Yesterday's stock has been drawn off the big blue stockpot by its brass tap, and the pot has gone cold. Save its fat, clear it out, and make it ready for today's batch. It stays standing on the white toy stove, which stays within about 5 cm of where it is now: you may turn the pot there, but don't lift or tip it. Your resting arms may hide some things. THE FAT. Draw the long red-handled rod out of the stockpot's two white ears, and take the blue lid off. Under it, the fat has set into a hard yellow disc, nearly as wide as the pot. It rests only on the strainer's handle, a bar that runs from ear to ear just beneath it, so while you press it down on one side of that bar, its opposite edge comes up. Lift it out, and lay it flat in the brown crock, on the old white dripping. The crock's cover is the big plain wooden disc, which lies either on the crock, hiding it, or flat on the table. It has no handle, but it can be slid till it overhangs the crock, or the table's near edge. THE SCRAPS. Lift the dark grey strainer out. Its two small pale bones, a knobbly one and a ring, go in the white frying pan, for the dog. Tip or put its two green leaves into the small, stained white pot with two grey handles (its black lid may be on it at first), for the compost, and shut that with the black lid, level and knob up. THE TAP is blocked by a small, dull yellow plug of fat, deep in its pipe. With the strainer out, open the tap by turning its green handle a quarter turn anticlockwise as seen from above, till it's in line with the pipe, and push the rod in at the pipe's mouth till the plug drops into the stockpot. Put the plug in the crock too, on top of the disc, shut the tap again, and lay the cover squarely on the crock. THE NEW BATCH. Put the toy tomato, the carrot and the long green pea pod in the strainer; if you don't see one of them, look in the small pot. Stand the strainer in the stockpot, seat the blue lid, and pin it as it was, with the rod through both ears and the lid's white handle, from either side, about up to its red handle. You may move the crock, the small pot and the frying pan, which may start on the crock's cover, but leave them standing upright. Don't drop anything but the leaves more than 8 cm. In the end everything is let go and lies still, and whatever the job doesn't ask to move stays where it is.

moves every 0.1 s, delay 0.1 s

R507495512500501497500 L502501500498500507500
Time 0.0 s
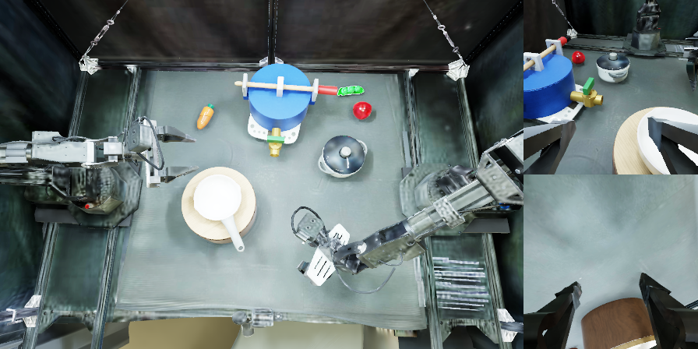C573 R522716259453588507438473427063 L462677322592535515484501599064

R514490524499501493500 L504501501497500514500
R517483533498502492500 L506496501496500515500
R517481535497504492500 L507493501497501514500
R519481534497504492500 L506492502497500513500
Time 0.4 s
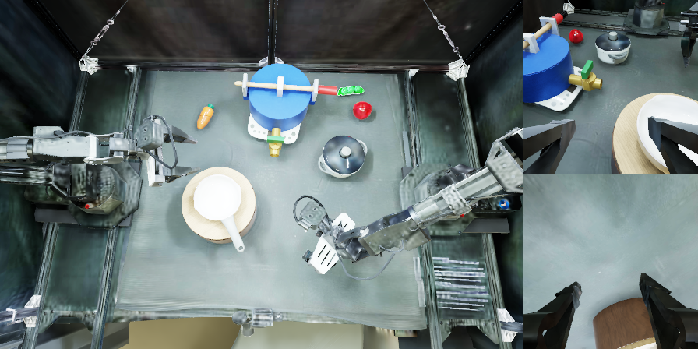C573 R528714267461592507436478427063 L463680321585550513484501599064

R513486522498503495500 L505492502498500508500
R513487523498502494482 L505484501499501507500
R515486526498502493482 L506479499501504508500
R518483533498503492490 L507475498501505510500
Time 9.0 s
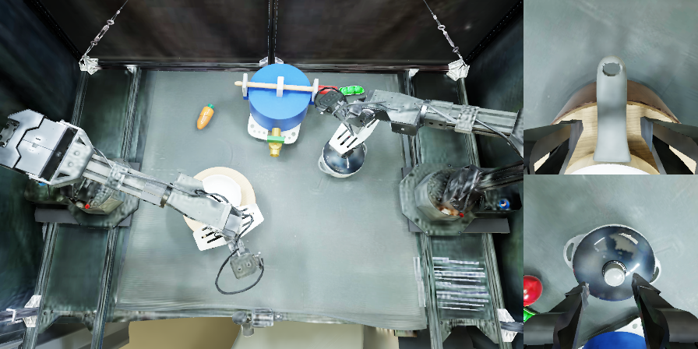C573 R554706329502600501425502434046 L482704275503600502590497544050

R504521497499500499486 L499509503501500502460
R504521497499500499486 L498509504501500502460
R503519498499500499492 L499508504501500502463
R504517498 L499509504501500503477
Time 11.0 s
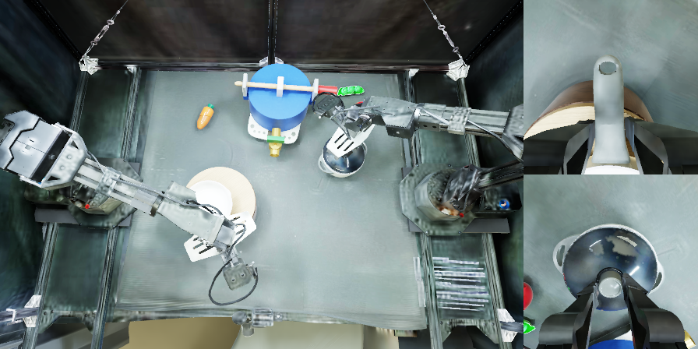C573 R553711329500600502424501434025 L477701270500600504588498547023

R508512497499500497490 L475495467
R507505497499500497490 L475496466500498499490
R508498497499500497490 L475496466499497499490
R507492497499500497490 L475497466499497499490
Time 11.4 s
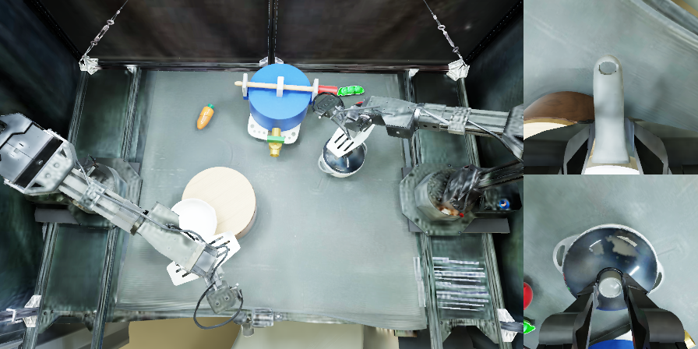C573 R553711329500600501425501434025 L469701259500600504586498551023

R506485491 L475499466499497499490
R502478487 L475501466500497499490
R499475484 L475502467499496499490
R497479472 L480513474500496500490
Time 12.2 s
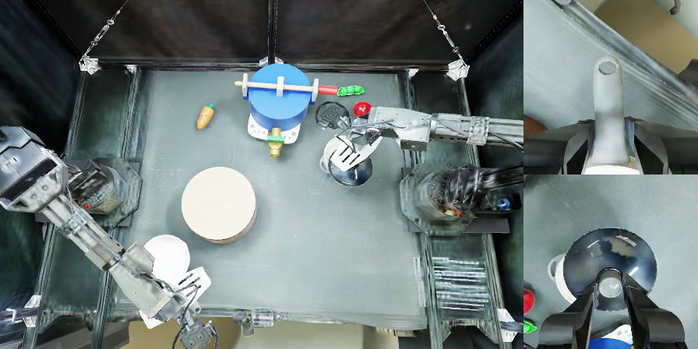C573 R554701315503600500424503435025 L455707240501600503581498559023

R499497465 L497531498501497500490
R498498457 L498537499501497500490
R500499468 L498528499
R502507470 L498524499
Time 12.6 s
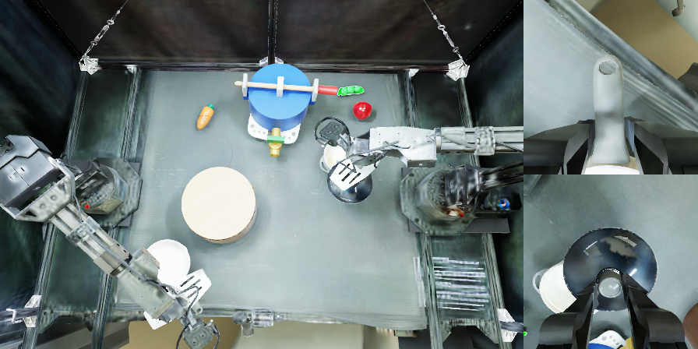C573 R553699304503600501424502435025 L454717239501600503579498562023

R501514468 L498524500500499500490
R501520461 L497527500
R503516473 L497519500
R504525486 L498514501
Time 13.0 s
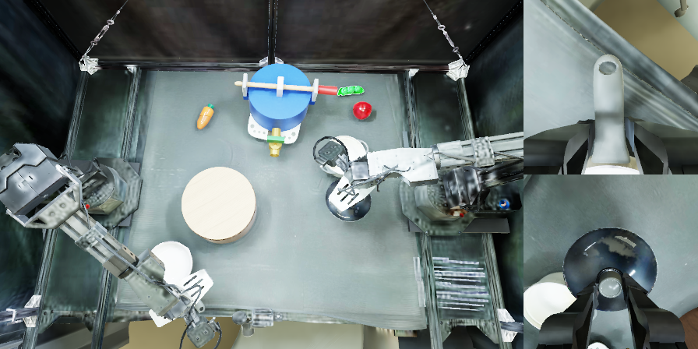C573 R551703293502600501424502435025 L454725239501600502578498562023

R504535494 L498513501
R505541496 L497514501
R505531496 L498510501
R506527497 L498506501
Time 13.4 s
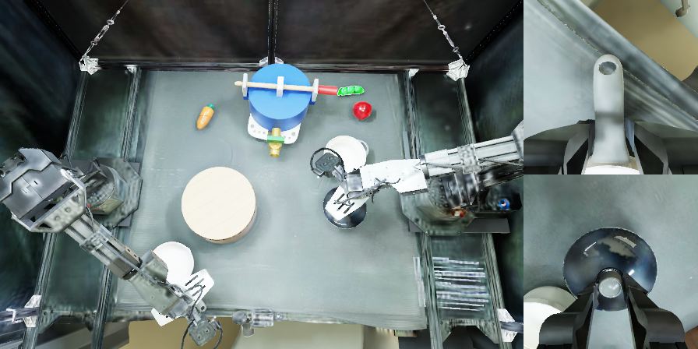C573 R551713291502600501424502435025 L454729239501600502578498562023

R505524497 L498504501
R505523497 L498503501
R505520497 L498503501
R506517498 L498503501
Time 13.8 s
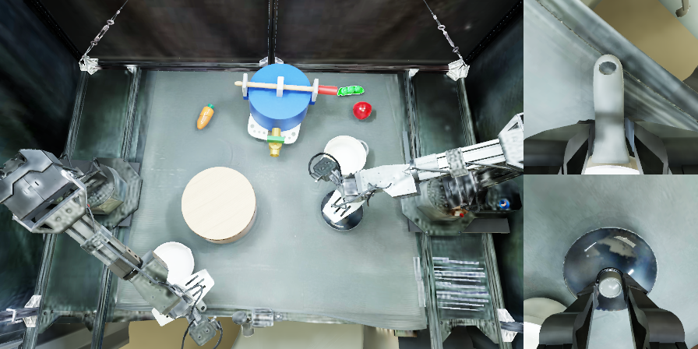C573 R551720291502600501424502435025 L454729239501600502578498562023

R506511498 L498503501
R507510498 L498503501
R506510498 L498503500
R507511498 L498503500
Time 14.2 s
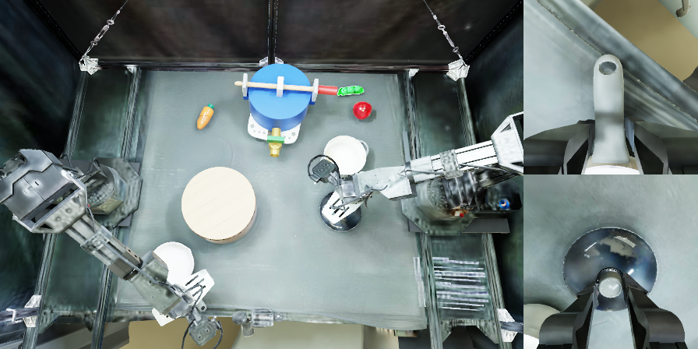C573 R551723291502600501424502435025 L454729239501600502578498562023

R506512498 L497503500
R507512498 L498502501
R507510498 L498502501
R506509498 L498502501
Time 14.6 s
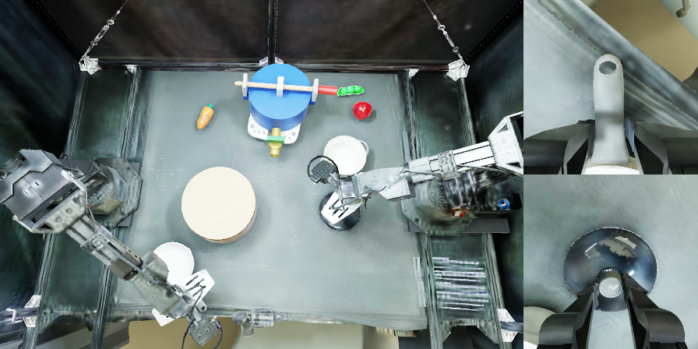C573 R551724291501600501424502435025 L454730239501600502578498563023

R506509498 L498502501
R506509498 L498502501
R506509498 L498502501
R506509498 L498502500
R506509498 L498502500
R506509498 L498502501
R506509498 L498501501
R506503498 L498500501
R506497498 L498498500
R507498499501499498520 L499498501501500501521
R506499498501499498520 L499498501501500501521
R504500498500499499516 L499498500500500500517
R504500497 L501497499
R503499498 L501497498
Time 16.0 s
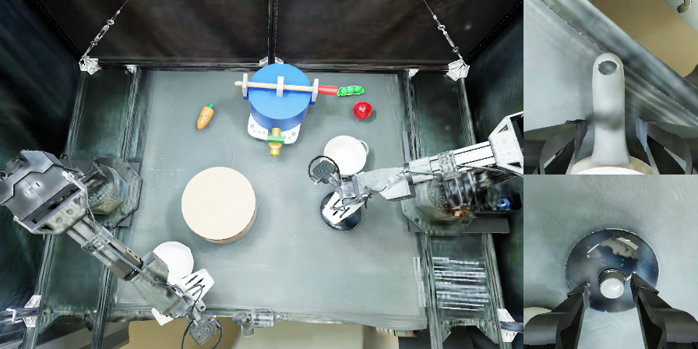C573 R552724291503600501424503435043 L453730240500600504578498562042

R503499498 L501497498
R503500498 L501497498
R503500498 L501497498
R503499498 L501496498
R503487498 L501483498
R503474498 L501470498
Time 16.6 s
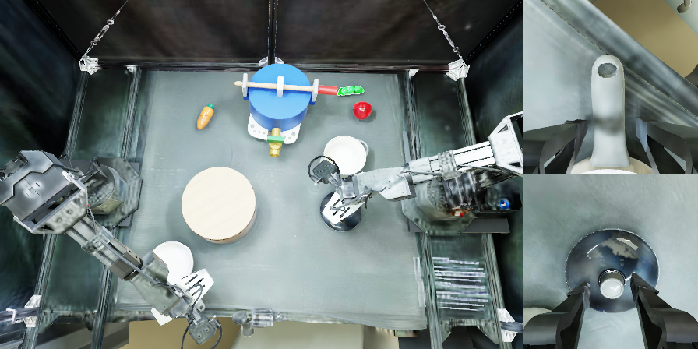C573 R552724291503600501424503435043 L453730240500600504578498562042

R500465509500497500505 L503462496
R498462520500494500505 L505460494498500498500
R496468531500492501500 L505471494498500498500
R496476536500492500500 L505481494497500498500
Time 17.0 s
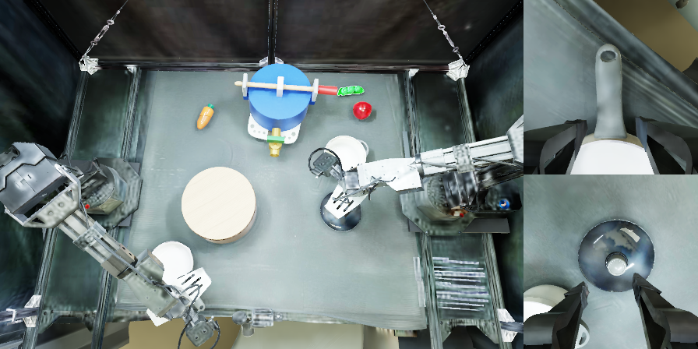C573 R552713295504600501428503430047 L453722241498600506578498563042

R495480537500491500500 L504487494497500497500
R496486524500495500500 L505488494497500497500
R497487524500495500500 L505488494497500497500
R496485528500492500500 L504489495498500498500
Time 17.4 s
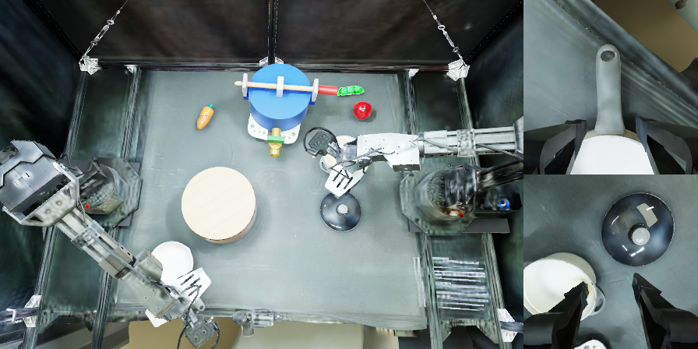C573 R550707306503600501435503424047 L453721241498600506578498563042

R495483536500491500500 L504489495498500498500
R497489525500495500500 L505489495497500497500
R497489524500495500500 L505489495497500497500
R496487528499492500500 L505489495497500497500
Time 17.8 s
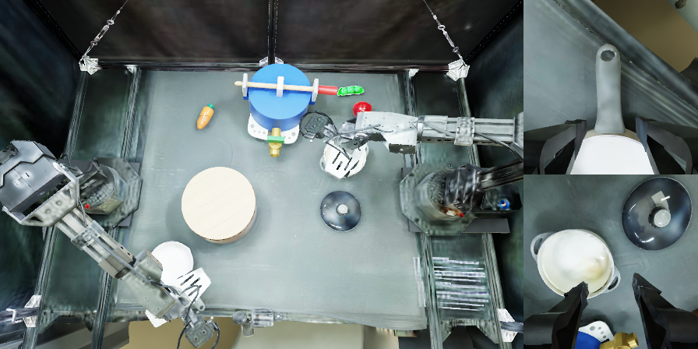C573 R549702316503600502443503418047 L453721241498600506578498563042

R494483536499491500500 L505490495498500498500
R497488526500495500500 L504490495498500498500
R497488524500495500500 L504490495498500498500
R496486527500492500500 L505490495497500498500
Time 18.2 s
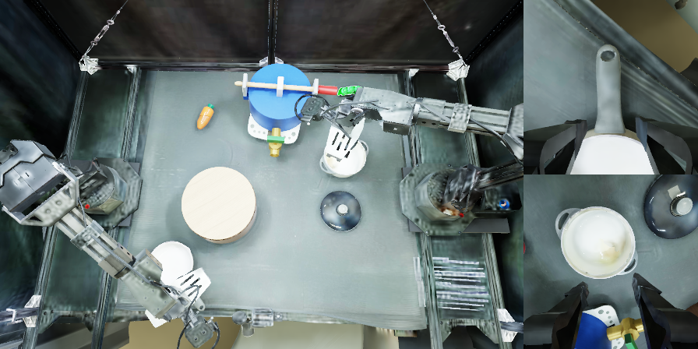C573 R548697327502600502451502413047 L452721241498600506578498563042

R495483535500491500500 L505490495497500498500
R496488525500495500500 L505490495497500497500
R496488525499495500500 L505490495497500497500
R495486528499492500500 L505490496498501497500
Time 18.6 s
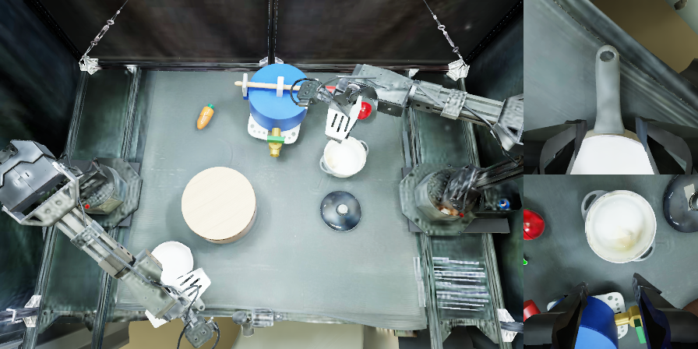C573 R546692337502600502459502409047 L453721240498600505578498563042

R495482536500491500500 L504490496498500498500
R497488525500495500500 L504490496498500498500
R497487524500494500500 L504490496498500498500
R495485528500492500500 L504490495498500498500
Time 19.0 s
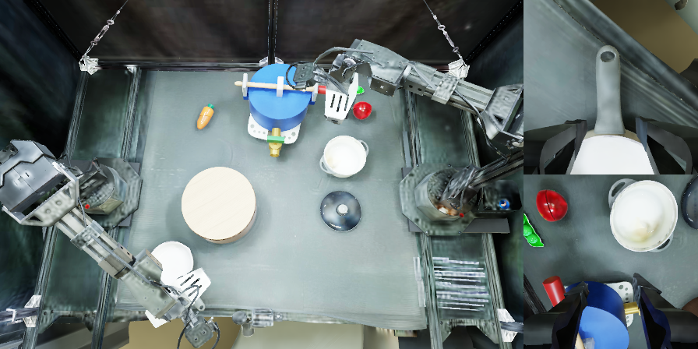C573 R545688347502600501468502405047 L453721240498600506578498563042

R495482536500491501500 L504490495498500498500
R497487525500495501500 L505490495497500498500
R497489522500495500500 L505490495497501497500
R495490520500494500500 L505490495497501497500
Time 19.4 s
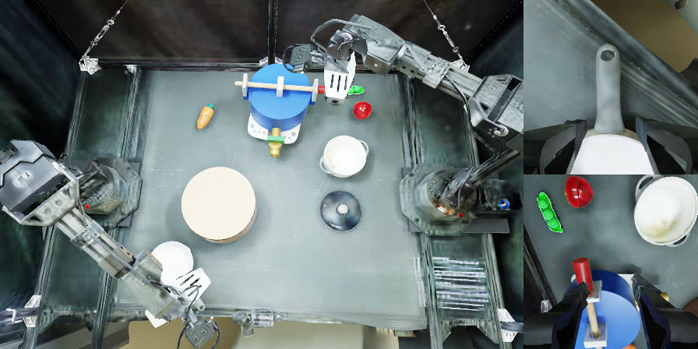C573 R544684357501600502477502403047 L452721241498600506578498563042

R497491521500494500500 L505490496498500498500
R499491520500495501500 L504490496498500498500
R498492516500496501500 L504490496498501498500
R499494510 L505490495497501497500
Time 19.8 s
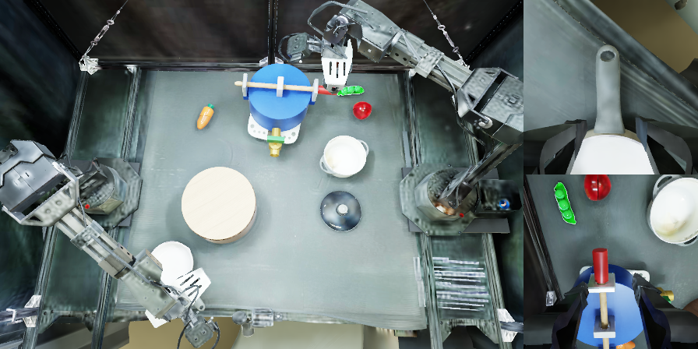C573 R543681365502600502484502401047 L452721241498600506578498563042

R499498504 L505490495497501497500
R500502502 L505490496498500498500
R500505501 L504490496
R500506501 L504490496498501498500
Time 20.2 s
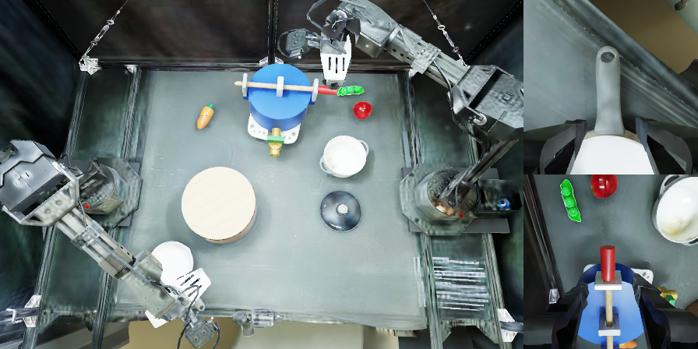C573 R542681367501600502485502401047 L453721240498600505578498563042

R502509499 L505490495497501497500
R502509499 L505490496497501497500
R503506499 L505490495497500497500
R502503498 L504491496
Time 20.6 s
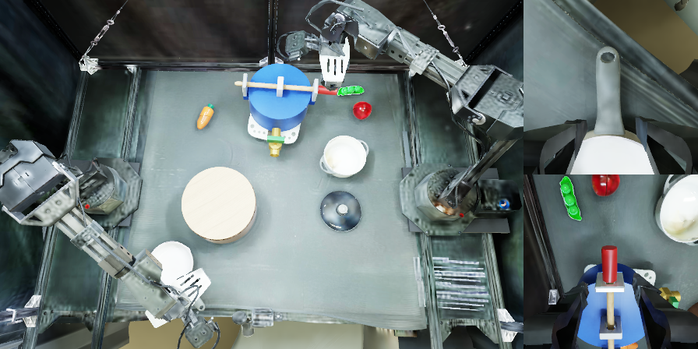C573 R542684367501600502485502401047 L453721240499600505578498563042

R502501498 L504490496
R502501498 L504490497
R502501498 L504490497
R502500499 L504490497
L504490497
L504490497
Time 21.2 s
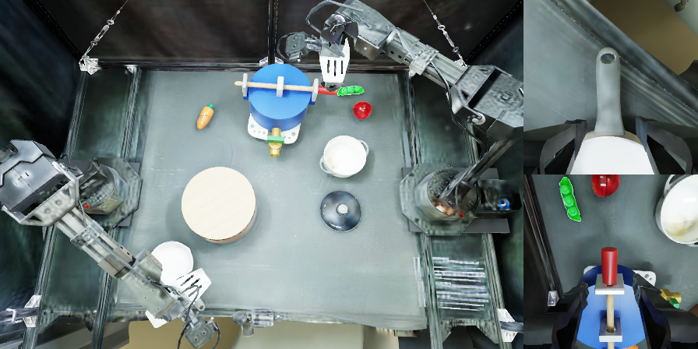C573 R542685367501600502485502401047 L453720240499600505578498563042

L503493497
L502495498
L502497498
L502498498
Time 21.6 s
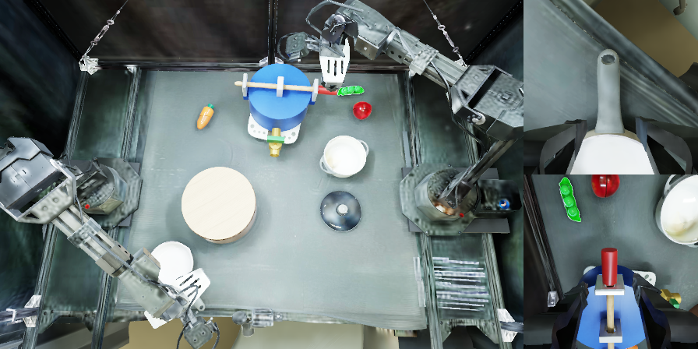C573 R542685367501600501485502401047 L453719240500600503578498563042

R500498499 L502498498
L502498498
L502498498
L501498499
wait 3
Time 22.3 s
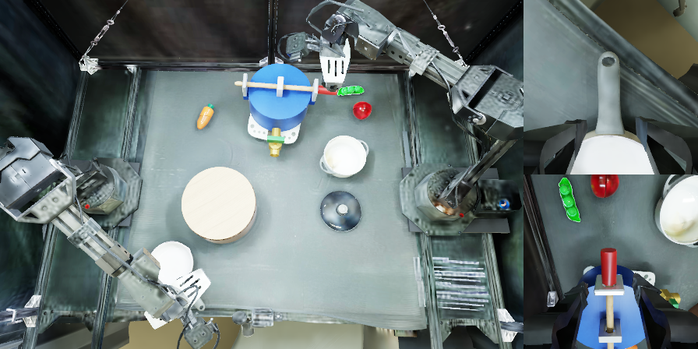C573 R543685367501600502485502401047 L454718239500600503578498563042

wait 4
R499510501500499500500
R500520502
R500525502
R500527503
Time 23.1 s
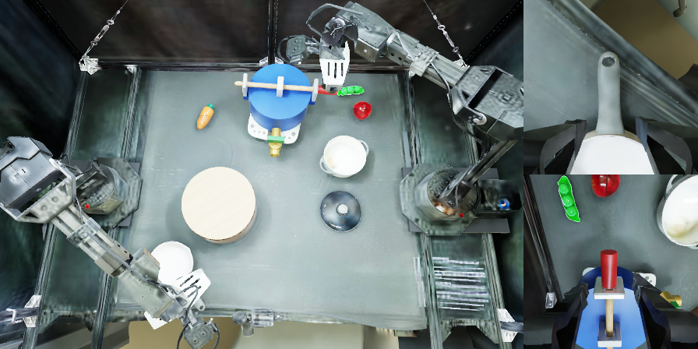C573 R543688367500600502486502401047 L454718239501600503578498563042

R500526503
R500526502
R500522501
R500518501
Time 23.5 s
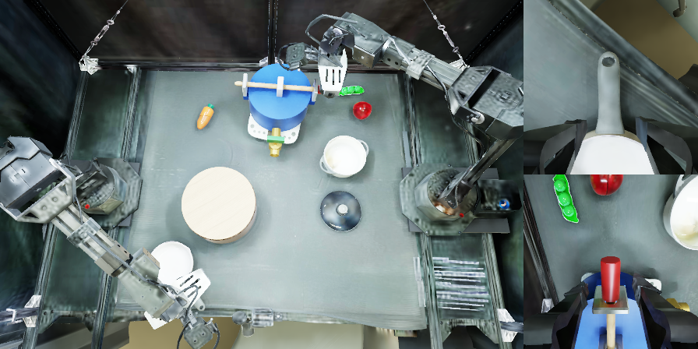C573 R543694368500600502486502401047 L454718239501600503578498563042

R500513500
R500509500
R500507500499500499460
R500508500499500499460
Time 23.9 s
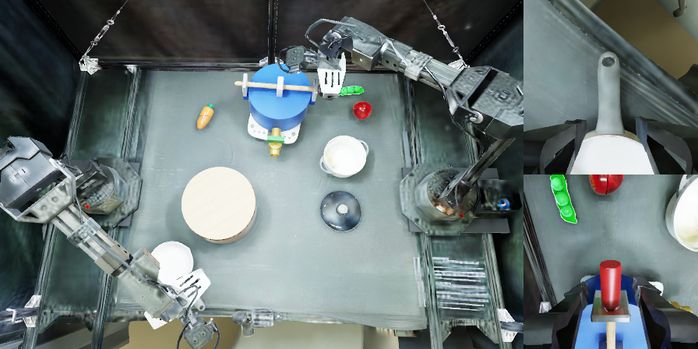C573 R543697368500600502486502401041 L454718239501600503578498563042

R500505500499500499466
R500505500499500499479
R500505500499500499479
R500505500499500499479
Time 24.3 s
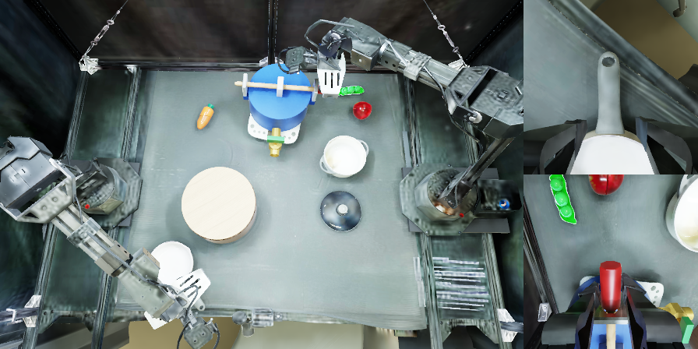C573 R543697368500600502486502401021 L454718239501600503578498563042

R500505504499496499490
R500505508499493499490
R500504511499491499490
R499504513500489499490
R499505514500488499490
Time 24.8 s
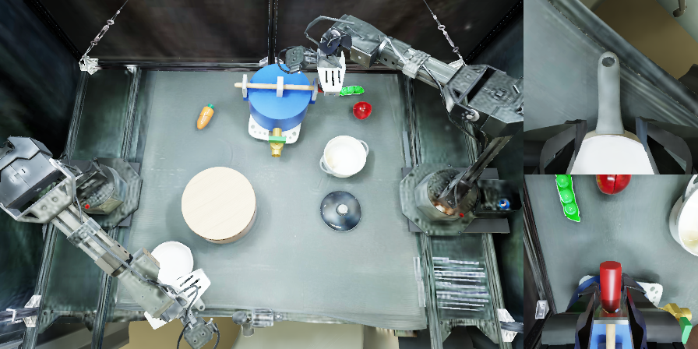C573 R543697369500600501493501400022 L454718239501600503578498563042

R500505514500488499490
R499505513500489499490
R499505512500490499490
R499505511500492499490
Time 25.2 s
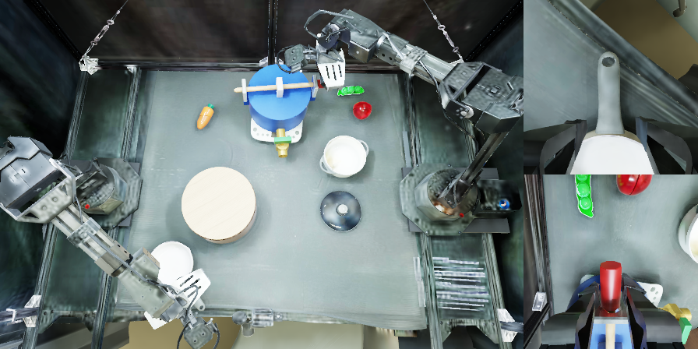C573 R543697373499600501506501400022 L454718239501600503578498563042

R499505511500493499490
R499506511500493499490
R499505511500493499490
R500505508500495499490
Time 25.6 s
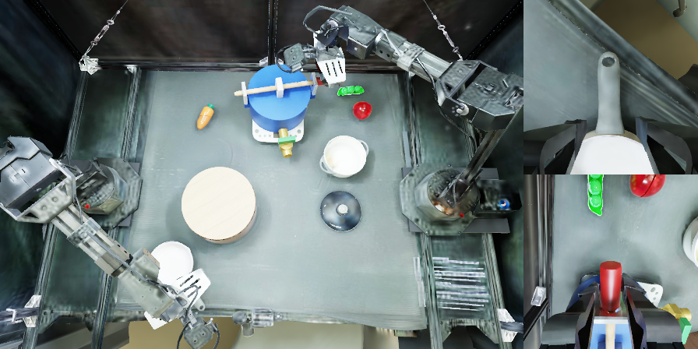C573 R542697376499600501514501401021 L454718239501600503578498563042

R501505506
R501505505
R500505504
R501505504
R501505505
R500505504
R500505504
R500505504
R506503504500501499490
R512501503500503499490
R522501505500503499490
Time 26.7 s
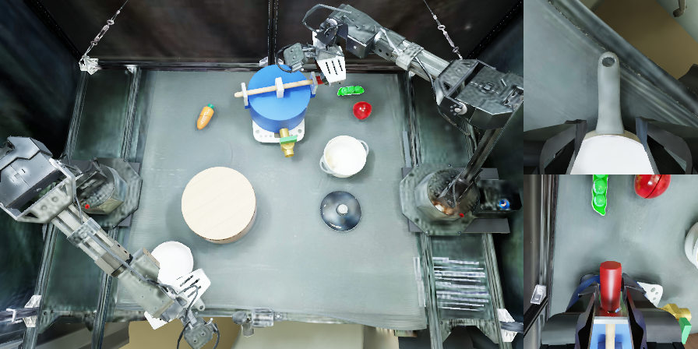C573 R543697376499600501516501401021 L454718239501600503578498563042

R530501507
R538500509
R542499510
R536498509
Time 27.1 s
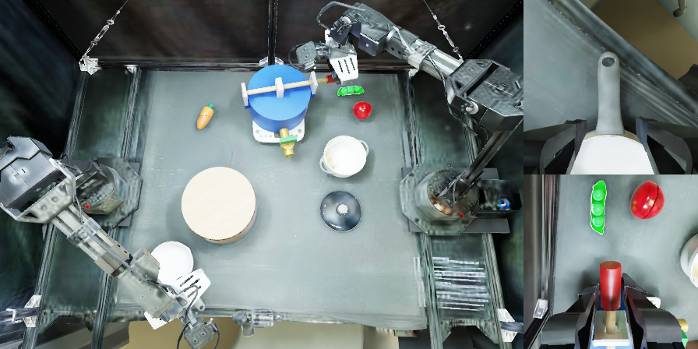C573 R552698378500600501515501401022 L454718239501600503578498563042

R535498508
R537498508
R534498507
R535498507
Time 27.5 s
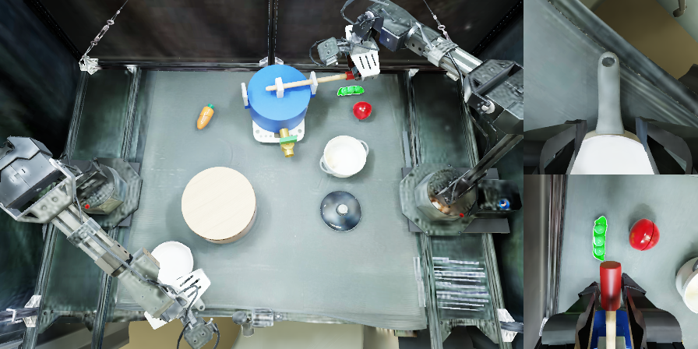C573 R565698381500600501514501401021 L454718239501600503578498563042

R537498507
R534498507
R535498507
R537498507
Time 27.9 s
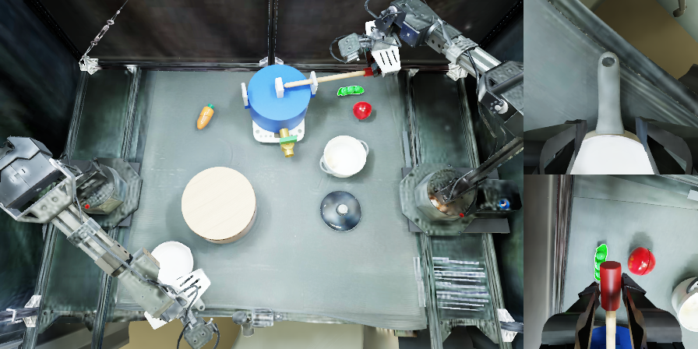C573 R577697383500600501514501401021 L454718239501600503578498563042

R534499506
R535499507
R536499507
R533499506
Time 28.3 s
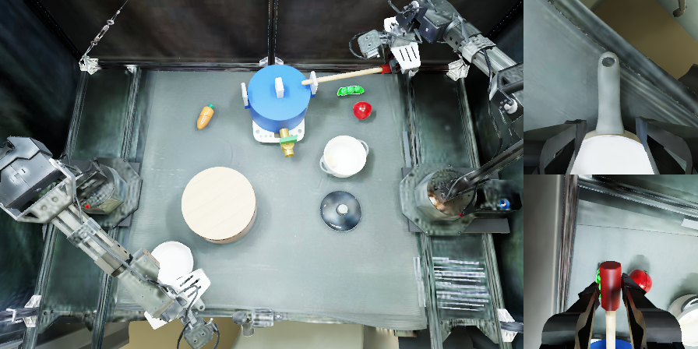C573 R590697385500600501515501401022 L454718239501600503578498563042

R534492500500503500490
R534484495500504500490
R525466482500507500490
R514454470499509500490
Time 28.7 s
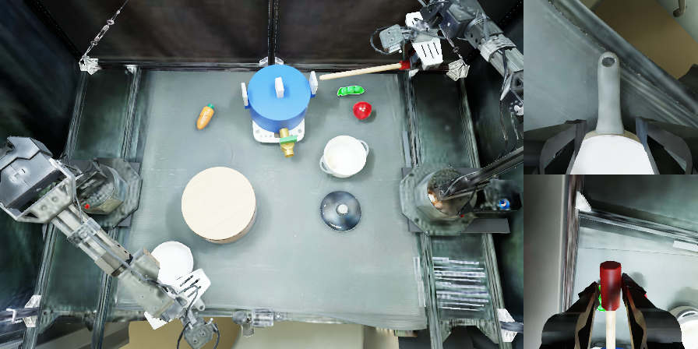C573 R601693385500600502511502401022 L454718239501600503578498563042

R497459464499509500490
R487471465500508501490
R480479467500507500490
R484488475499505500490
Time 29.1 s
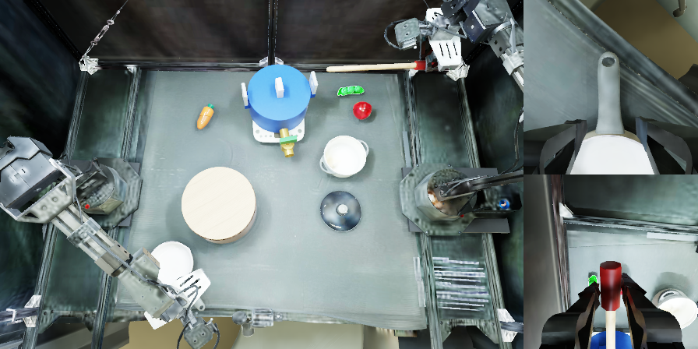C573 R602679374500600503499503400022 L454718239501600503578498563042

R481496475498504500490
R476500473498505500490
R469500468498505500490
R476501476499503500490
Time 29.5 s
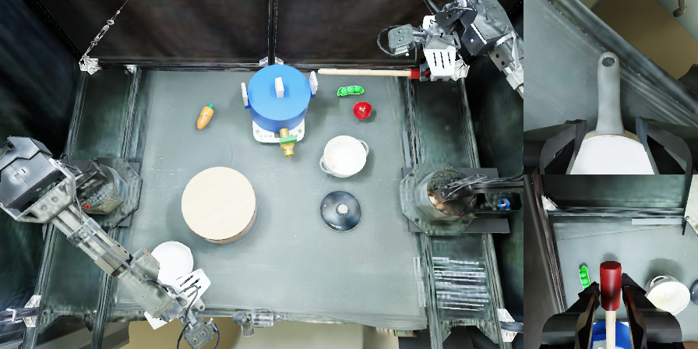C573 R595676365500600503492503400022 L454718239501600503578498563042

R476503475499503499490
R474503473499505499490
R469503469499505499490
R477503476498503500490
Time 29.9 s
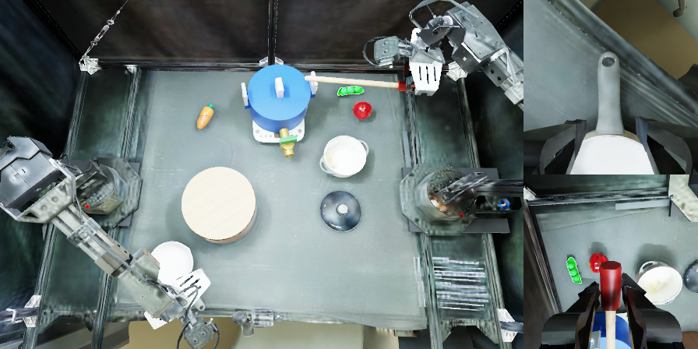C573 R586676356500600503485503401022 L454718239501600503578498563042

R477503477499503499490
R475503474499506499490
R469503469499505499490
R477503476
